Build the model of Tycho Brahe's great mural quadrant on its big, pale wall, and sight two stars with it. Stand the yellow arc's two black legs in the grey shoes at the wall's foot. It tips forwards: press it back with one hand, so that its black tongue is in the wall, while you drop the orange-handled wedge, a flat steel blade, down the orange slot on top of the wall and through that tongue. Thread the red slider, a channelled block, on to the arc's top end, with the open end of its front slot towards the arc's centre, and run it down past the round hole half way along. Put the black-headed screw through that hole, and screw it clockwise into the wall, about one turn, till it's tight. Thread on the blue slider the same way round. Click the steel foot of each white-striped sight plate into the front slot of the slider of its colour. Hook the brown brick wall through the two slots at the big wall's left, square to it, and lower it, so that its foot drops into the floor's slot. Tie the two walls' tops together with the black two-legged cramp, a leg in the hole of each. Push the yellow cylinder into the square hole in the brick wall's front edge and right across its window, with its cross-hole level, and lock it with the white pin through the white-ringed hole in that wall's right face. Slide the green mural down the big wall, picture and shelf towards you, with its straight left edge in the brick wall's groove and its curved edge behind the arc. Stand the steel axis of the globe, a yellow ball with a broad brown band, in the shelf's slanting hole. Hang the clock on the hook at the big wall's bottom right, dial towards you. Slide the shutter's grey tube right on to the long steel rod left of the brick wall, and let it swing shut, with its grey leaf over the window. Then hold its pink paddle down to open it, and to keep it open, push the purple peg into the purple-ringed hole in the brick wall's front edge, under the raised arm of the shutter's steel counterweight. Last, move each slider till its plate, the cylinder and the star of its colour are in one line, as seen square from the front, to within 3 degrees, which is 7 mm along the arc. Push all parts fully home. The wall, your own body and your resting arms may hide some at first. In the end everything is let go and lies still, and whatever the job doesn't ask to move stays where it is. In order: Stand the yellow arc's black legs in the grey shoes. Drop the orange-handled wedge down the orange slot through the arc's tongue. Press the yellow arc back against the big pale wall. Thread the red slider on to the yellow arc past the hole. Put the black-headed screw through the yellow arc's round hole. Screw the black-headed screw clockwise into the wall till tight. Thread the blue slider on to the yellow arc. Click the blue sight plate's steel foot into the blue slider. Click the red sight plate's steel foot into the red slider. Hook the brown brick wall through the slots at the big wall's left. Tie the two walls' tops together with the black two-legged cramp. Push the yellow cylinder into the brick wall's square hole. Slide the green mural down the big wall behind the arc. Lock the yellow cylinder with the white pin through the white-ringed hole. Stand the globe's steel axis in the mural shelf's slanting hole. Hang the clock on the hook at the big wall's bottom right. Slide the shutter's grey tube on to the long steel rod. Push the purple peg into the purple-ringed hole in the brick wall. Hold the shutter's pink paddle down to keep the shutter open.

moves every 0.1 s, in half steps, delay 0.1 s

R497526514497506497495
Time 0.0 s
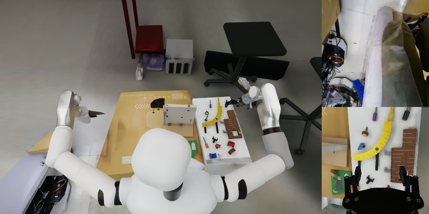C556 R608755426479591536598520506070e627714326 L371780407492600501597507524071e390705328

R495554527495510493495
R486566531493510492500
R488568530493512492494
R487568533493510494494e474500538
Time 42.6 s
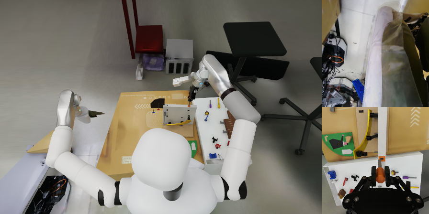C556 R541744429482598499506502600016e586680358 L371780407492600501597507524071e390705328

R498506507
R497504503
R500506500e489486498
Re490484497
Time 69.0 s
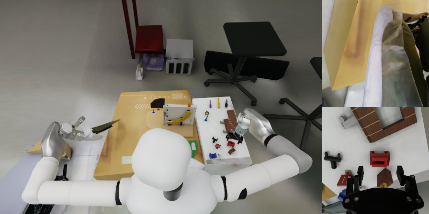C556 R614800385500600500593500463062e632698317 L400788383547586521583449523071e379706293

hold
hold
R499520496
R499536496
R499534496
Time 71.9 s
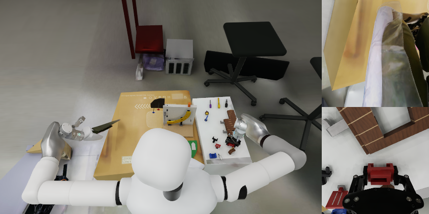C556 R614812385500600500593500462043e631704320 L400788383547586521583449523071e379706293

Re509564462
R500502496e503566463
R500504494e498566467
R498504494e493566469
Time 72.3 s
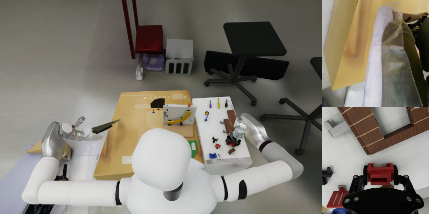C556 R615812385501600501592499462043e631716314 L400788383547586521583449523071e379706293

R492506496e488568473
R491504499e482570475
R493504498e477568479
R493504498e473566480
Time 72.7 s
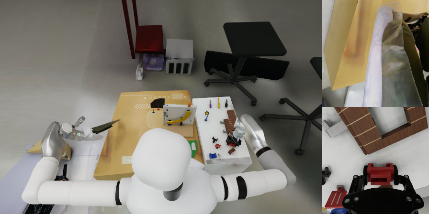C556 R615812385501600500592499462043e628729309 L400788383547586521583449523071e379706293

R491504499e468566484
R491504499e472550489
R492504501
R496502501
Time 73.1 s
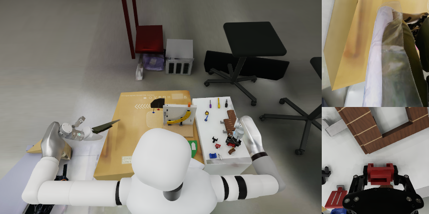C556 R614813384500600500592500462043e624738306 L400788383547586521583449523071e379706293

hold
hold
R498472501
R494444502502498499490
R483434517515494494490
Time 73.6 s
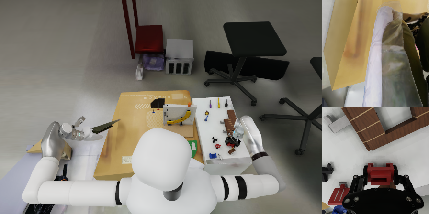C556 R613808384499600500592501462043e626736306 L400788383547586521583449523071e379706293

R469444525524492491490
R450458525530490489490e520464484
R444462527534490487490e519464487
R466478511518490491490
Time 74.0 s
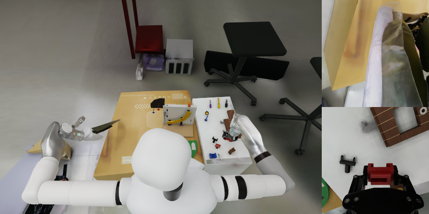C556 R604798391506597522594501467043e629730304 L400788383547586521583449523071e379706293

R464480511519490493490
R453472524528492489490
R461478515519492493490
R459480515519492495490
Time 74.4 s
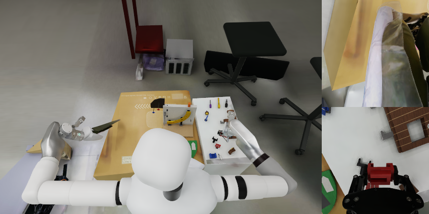C556 R597793394510593536596501472043e630729302 L400788383547586521583449523071e379706293

R451474523528490489490
R456484512519492495490
R456484512519492495490
R449472523528492489490
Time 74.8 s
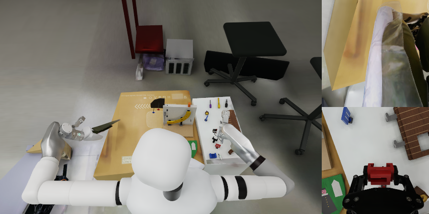C556 R590788399514584552597499476043e629732302 L400788383547586521583449523071e379706293

R454482513519492495490
R453478518519490495490
R450470525528490489490
R454480515519492495490e478538498
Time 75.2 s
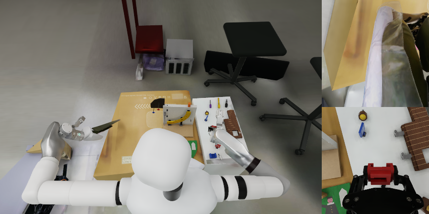C556 R581783403516572568598495482043e626736303 L400788383547586521583449523071e379706293

R454480515519492495490e473544495
R447472524529492493490
R454484515518492497490
R456486512518492496490
